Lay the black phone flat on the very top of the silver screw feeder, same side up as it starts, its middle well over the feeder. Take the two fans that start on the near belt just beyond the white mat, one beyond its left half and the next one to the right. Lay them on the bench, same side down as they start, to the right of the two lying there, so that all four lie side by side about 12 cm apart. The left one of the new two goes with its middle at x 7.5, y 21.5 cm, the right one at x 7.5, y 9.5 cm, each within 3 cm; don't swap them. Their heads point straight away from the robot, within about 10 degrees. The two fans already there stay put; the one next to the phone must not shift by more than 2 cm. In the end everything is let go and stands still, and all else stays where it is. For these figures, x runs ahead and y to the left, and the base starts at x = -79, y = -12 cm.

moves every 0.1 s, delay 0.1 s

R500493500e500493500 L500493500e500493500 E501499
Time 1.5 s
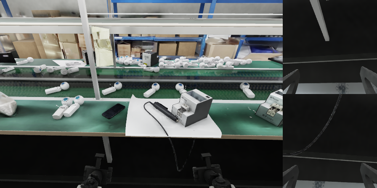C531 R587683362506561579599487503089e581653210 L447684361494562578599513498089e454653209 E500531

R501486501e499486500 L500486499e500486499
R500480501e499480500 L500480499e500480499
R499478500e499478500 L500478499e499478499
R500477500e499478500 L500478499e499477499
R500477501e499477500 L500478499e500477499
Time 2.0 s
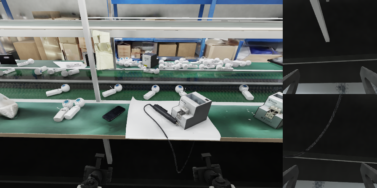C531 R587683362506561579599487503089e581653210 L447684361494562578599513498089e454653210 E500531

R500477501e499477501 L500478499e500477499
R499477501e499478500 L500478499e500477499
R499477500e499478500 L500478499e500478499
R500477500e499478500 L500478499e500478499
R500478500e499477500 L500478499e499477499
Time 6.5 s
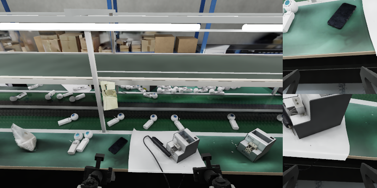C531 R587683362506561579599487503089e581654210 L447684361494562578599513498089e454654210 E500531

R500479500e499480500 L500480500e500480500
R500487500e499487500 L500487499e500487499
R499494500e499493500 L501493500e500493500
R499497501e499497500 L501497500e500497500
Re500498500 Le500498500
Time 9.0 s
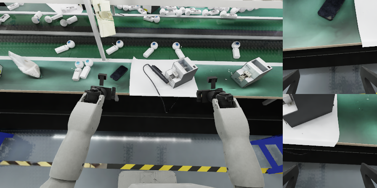C560 R600675357505576565600491503089e596642214 L453676361505578562599502489089e430639222 E500560

R559499479475501501500e676409533 L462519451449510500500e324352601
R577500471467502501500e688381545 L454530437444512502500e333335607
R597501463459503501500e695352556 L442537426440514505500e346320613
R614502454452504501500e695326566 L428544416440514508500e360319607
R632502446446506501500e691300576 L416551406441514511500e373319600
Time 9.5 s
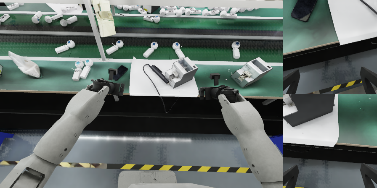C560 R600673359498580560600495509089e620633220 L469674362520585549596494471089e410627238 E500560

R649501439443508500500e680284581 L406559398445514512500e382329585
R669503432439511498500e668270587 L397567392450514514500e391343570
R684505426438514496500e653268584 L393574387458513514500e397356551
R692505425441517494500e637281572 L388571393461510514500e407368540
R698507424444520493500e622296560 L383567401464506514500e416381531
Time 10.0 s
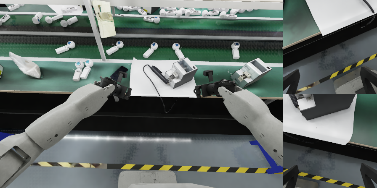C560 R593673360489586549598500522089e638619233 L477678356525590536590492458089e399613251 E500560

R701509423446522492500e609310548 L381562408467503513500e425394523
R701509423449524491500e598324538 L383555418471500513500e434407516
R701508424452526491500e588336529 L389547428474498512500e443420510
R699507426455527491500e579349521 L398537441479497510500e452433505
R696505428458527491500e572361513 L413526455484496508500e462447502
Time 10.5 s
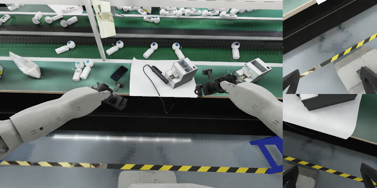C560 R594674359487592538596502527089e650602244 L467688342521596517587490452089e388597257 E500560

R692504430461528491500e565373506 L433515471489495506500e472461500
R694502430460528491500e559374507 L459514477499499503500e479477492
R689499433462528491500e553383503 L487514484510504498500e484494483
R683497436465528492500e548392499 L508518480515507495500
R675496440468527492500e543403495 L518524471515507493500
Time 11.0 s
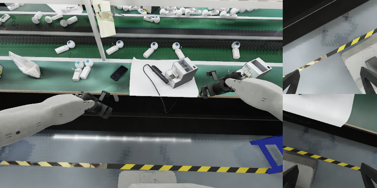C560 R603675355491596526597502526089e658586251 L449696331519596521587494450089e377585253 E500560

R666494443470527493500e539413491 L516524471516506493500
R655492447473525494500e535424488 L512519479517505492500e494517470
R641491453477524495500e531434487 L508517484517504492500e496519470
R623490459481521495500e526445486 L509514488516503493500e498518474
R603489466485519496500e521456486 L508516484513502494500e499516479
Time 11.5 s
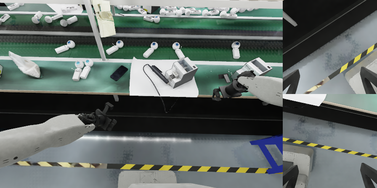C560 R622676348497599512599501517089e663574252 L457701325531585543582499442089e376589244 E500560

R579488476490515498500e516467488 L503515484505501497500
R553489485494510499500e511478491 L499509492
R529491496498506500500e506489495 L498501503
R508494502 L499497507
R496498504 L499499503
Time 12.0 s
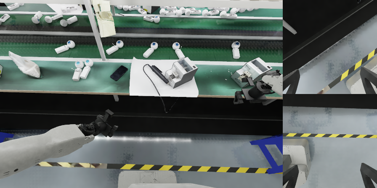C560 R648673340502600502600498501089e668564249 L458706320535580548581500441089e376592239 E500560

R494502501
R497502500 L500502499
R498502499
R499502500 L500502499
R499502499
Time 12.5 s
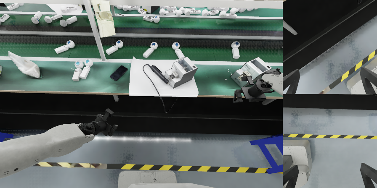C560 R646673341501600502600499501089e668564250 L458705320535580548581500441089e376592240 E500560

hold
B505500501
B510500501
B515501500
B519501500
B520501500
B520501500
B520501500
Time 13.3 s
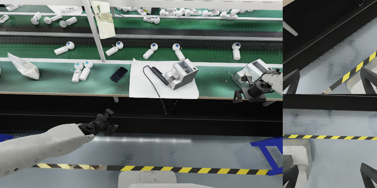C560 R646673340500600502600499501089e668564249 L458705320535580548581500441089e376592239 E500560

B520501500
B520502500
B520502500
B520502500
B520502500
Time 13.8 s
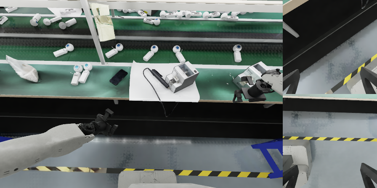C560 R646673340500600502600500501089e668564249 L458705320535580548581500441089e376592239 E500560

B520502500
B520502500
B520502500
B520502501
B519502500
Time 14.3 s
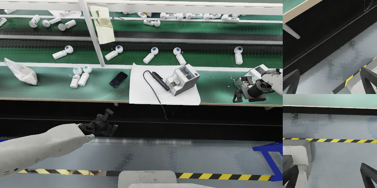C560 R646673340500600502600500501089e668564249 L458705320535580548581500441089e376592239 E500560

B519502500
B519502500
B520502500
B520502500
B520502500
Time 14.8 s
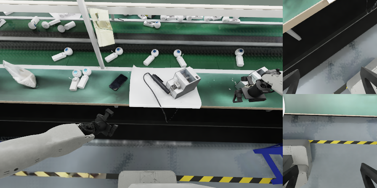C560 R646673340500600502600500501089e668564249 L458705320535580548581500441089e376592239 E500560

B520502500
B520502500
B520502500
B520502500
B520502500
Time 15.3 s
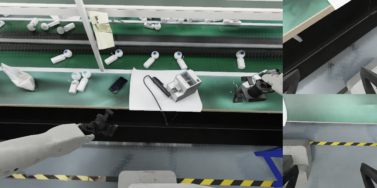C560 R646673340500600502600500501089e668564249 L458705320535580548581500441089e376592239 E500560

B520502500
B520502500
B520502500
B520502500
B520502500
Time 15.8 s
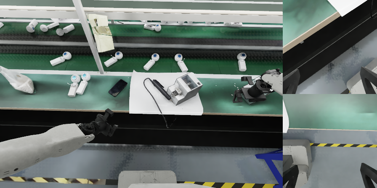C560 R646673340500600502600500501089e668564249 L458705320535580548581500441089e376592239 E500560

B520502500
B520502500
B520502500
B519502500
B519502500
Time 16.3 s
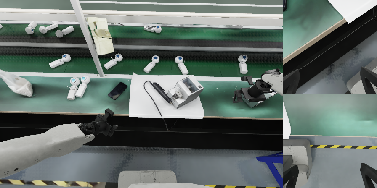C560 R646673340500600502600500501089e668564249 L458705320535580548581500441089e376592239 E500560

B519502500
B520502500
B520502500
B520502500
B520502500
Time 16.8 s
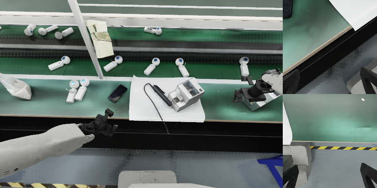C560 R646673340500600502600500501089e668564249 L458705320535580548581500441089e376592239 E500560

B520502500
B520502500
B520502500
B520502500
B520502500
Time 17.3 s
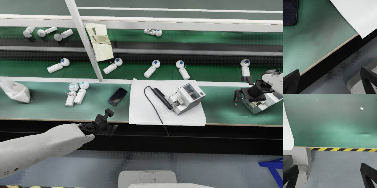C560 R646673340500600501600500501089e668564249 L458705320535580548581500441089e376592239 E500560

B520502500
B520502500
B520502500
B520502500
B520502500
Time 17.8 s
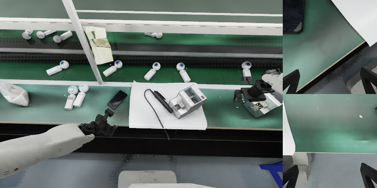C560 R646673340500600502600500501089e668564249 L458705320535580548581500441089e376592239 E500560

B520502500
B520502500
B519502500
B519502500
B519502500
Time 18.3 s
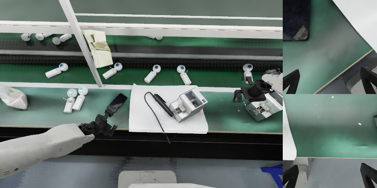C560 R646673340500600501600500501089e668564249 L458705320535580548581500441089e376592239 E500560

B520502500
B520502500
B520502500
B520502500
B520502500
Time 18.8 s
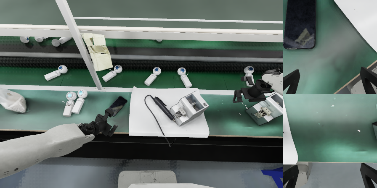C560 R646673340500600501600500501089e668564249 L458705320535580548581500441089e376592239 E500560

B520502500
B520502500
B520502500
B520502500
B520502500
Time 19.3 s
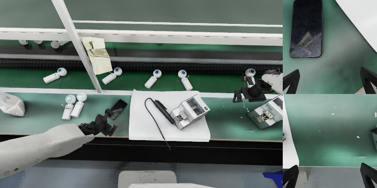C560 R646673340500600501600500501089e668564249 L458705320535580548581500441089e376592239 E500560

B520502500
B520502500
B520502500
B520502500
B520502500
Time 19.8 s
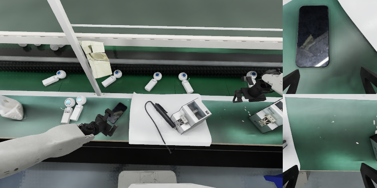C560 R646673340500600501600500501089e668564249 L458705320535580548581500441089e376592239 E500560

B520502500
B519502500
B519502500
B519502500
B520502500
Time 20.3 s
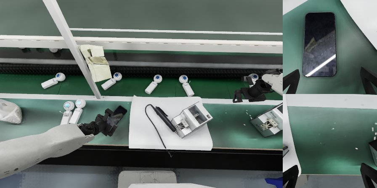C560 R646673340500600501600500501089e668564249 L458705320535580548581500441089e376592239 E500560

B520502500
B520502500
B520502500
B520502500
B515502500
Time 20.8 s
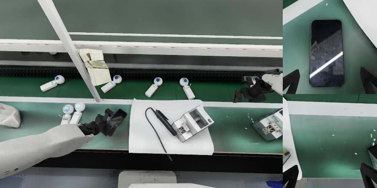C560 R646673340500600501600500501089e668564249 L458705320535580548581500441089e376592239 E500560

B510502500
B505502500
hold
hold
hold
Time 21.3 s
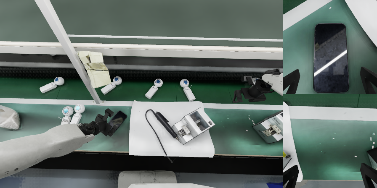C560 R646673340500600501600500501089e668564249 L458705320535580548581500441089e376592240 E500560

L503509503
L506517506500501499500
L510526509
L515529510501502499500
L513526505
L510521502
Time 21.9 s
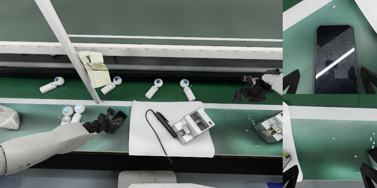C560 R646673340500600501600500501089e668564249 L460715325536579549580501440089e381598243 E500560

L506515501e509514498
L501512501e506511496
L501512496
L502512495
L502507498499501500466
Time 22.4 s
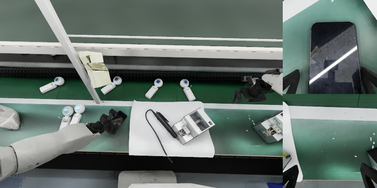C560 R646673340500600501600500501089e668564249 L461719326536579550580501440089e384602243 E500560

L503505498499501500466
L505505496499501500479
L505505496499501500483
L504505496499501500483
L503505495499500500483
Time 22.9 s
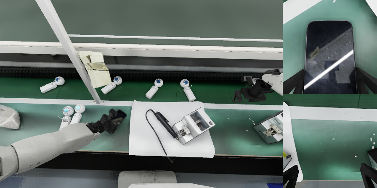C560 R646673340500600501600500501089e668564249 L461719327536579550580502440073e384602243 E500560

L502496496
L501487496
L500473497
L497459503
L495457509
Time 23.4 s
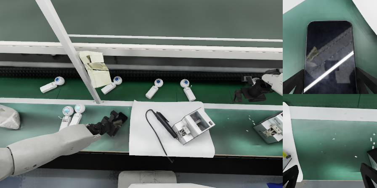C560 R646673340500600501600500501089e668564249 L463716321536581546579499438073e382600242 E500560

L495459515503499499490
L497475513
L499488508e497499496
L499496506e500503496
L500497504
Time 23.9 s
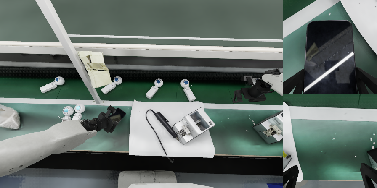C560 R646673340500600501600500501089e668564249 L461704325536580548580500440073e377594240 E500560

L500498503
L501497505
L501496506
L500496506
L500498504
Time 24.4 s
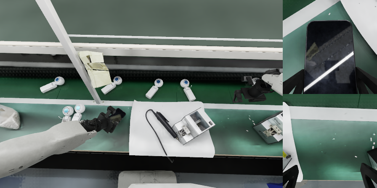C560 R646673340500600501600500501089e668564249 L461704324536580547580500440073e377595239 E500560

hold
hold
hold
L507497500500501500490
L514493499500502500490
L530486498500504500490
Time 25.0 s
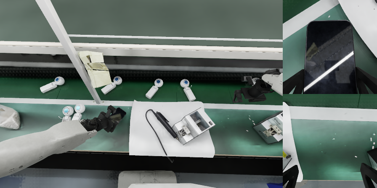C560 R646673340500600501600500501089e668564249 L462703324536580547579500439073e378595240 E500560

L542481498501505500490
L557474497501507499490
L564471495500509499490
L566470496500509499490
L566469497500508499490e523522515
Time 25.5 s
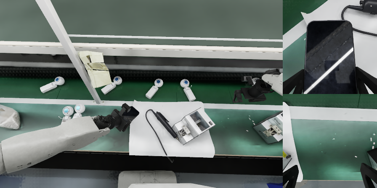C560 R646673340500600501600500501089e668564249 L484692322541580543572501431073e382598245 E500560

L566472496500508499490e527526515
L568475494500509499490
L570484486498510500490
L571482491500509499490
L572482496501507498490
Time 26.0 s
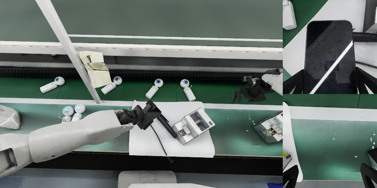C560 R646673340500600501600500501089e668564249 L519678320547581536561501421073e398609256 E500560

L572485495500506499490
L572492493499505500490
L574495492499505500490
L575498492499506500490
L578499492500506499490e563512528
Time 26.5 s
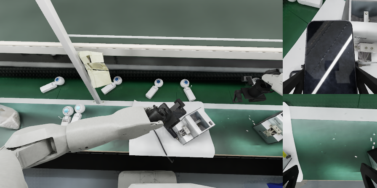C560 R646673340500600501600500501089e668564249 L547673319550580533555501416073e418617267 E500560

L580500493500506499490e567508529
L582497495500506499490e570505528
L571505495500505500490e562503522
L558513496500504500490e553501517
L535519497
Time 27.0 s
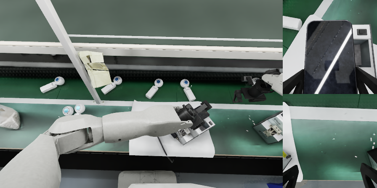C560 R646673340500600501600500501089e668564249 L581675317553579530548501412073e443620276 E500560

L513523498
L498521499
L496516501
L498511500e501498504
L501508498e501498505
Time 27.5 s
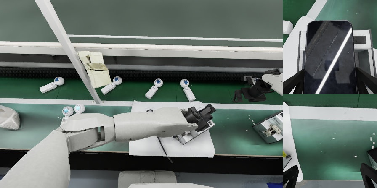C560 R646673340500600501600500501089e668564249 L583682317553580529547501412073e450620278 E500560

L501504500
L501503499
L501504498
L501504498
L501503498
L500503498
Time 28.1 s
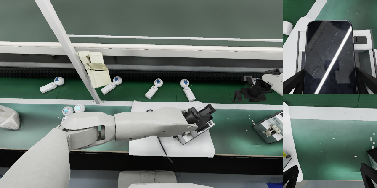C560 R646673340500600501600500501089e668564249 L584683317553580529547501412073e450619279 E500560

L499503498
L499503498
L499503499
L500502499
L500502499
L500502499
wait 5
L500501500500500500516
L500501500500500500516
L500502500501500500514
L500502501
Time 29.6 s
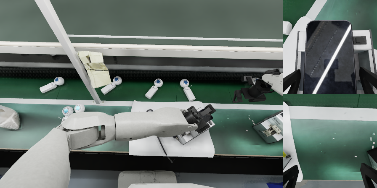C560 R646673340500600501600500501089e668564249 L584683317553580529547501412086e451619279 E500560

hold
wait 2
L500490500
L500479500
L491468510500498500500
L481463523500496500500
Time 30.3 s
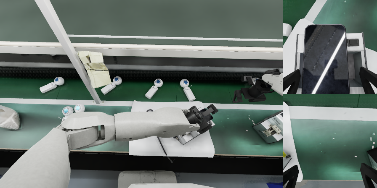C560 R646673340500600501600500501089e668564249 L585678316553580528547500412087e449618280 E500560

L463479541500493501500e473481515
L453497550500491502500e470479515
R493507506501498500500 L448510555501490503500
R486513512502497500500 L449515555500491503500
R470524522504496501500 L453521549499491502496
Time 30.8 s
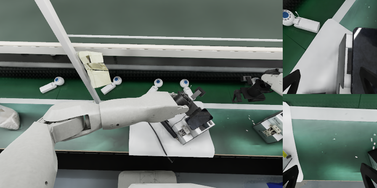C560 R644674343500600503600500503089e666566251 L566671338548581534558500419087e439611285 E500560

R460531529506494501500e480531523 L454525549499490502500
R452536531507493501500e475537524 L455529547499490502493
R448541532507492501500e471539527 L456531546500491501500
R444543532506492501493 L456533546500491501494e496496503
R443537531506492502493 L456534546500491502500
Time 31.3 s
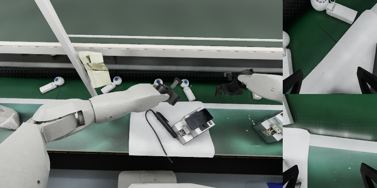C560 R623688359498599515599500514086e655578263 L545685360541582540570499429078e434609285 E500560

R446529537508492502490 L456532547500492502494
R448526538508492502493 L458532546499492502500
R452523535508493501491e463530522 L465528539499493502495
R455520532507494501495e464529518 L472524534500494501500e516507500
R466518518504496501500 L483516522500496500500e512507499
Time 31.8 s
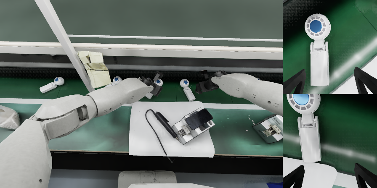C560 R600697380492595530596499526070e640589275 L525699381533584543579501438069e436608286 E500560

R479519505501497500500 L491512512500497500500
R494510502 L496509502
R503503503 L500505499
R505502501 L500502499
R504502500 L500502499
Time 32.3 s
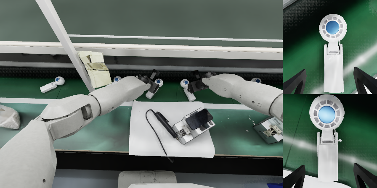C560 R593703380491595530596500529070e633593278 L523701384532583545580501440069e439609287 E500560

R503501501 L499502499
R502501501 L499503499
R502502500 L499502500
R501502500
hold
hold
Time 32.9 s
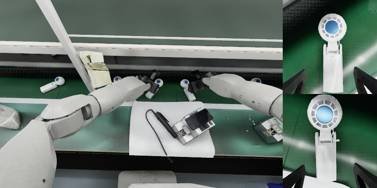C560 R594703380491595530596500529070e632594279 L523701384532583545580501440069e440609287 E500560

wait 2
R497509503 L504509502
R495516505 L507517504500501500500
R492523508 L511525504
R486529505 L515527503500503500500
R486531503 L513527504
